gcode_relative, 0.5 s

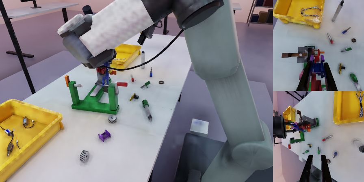R 291 -271 207, 25 56 -79, 0 -82 -58, 17. L 389 -59 165, 8 -51 -86, -98 -17 2, 28. Camera -87 676 538, 33 -77 -54, -92 -39 -1

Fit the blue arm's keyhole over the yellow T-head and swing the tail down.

T1 G91 G1 X0.0 Y0.0 Z0.0 A0.0 B0.0 C0.0 S16.7
T2 G91 G1 X4.2 Y0.8 Z0.0 A0.0 B0.0 C0.0 S0.0
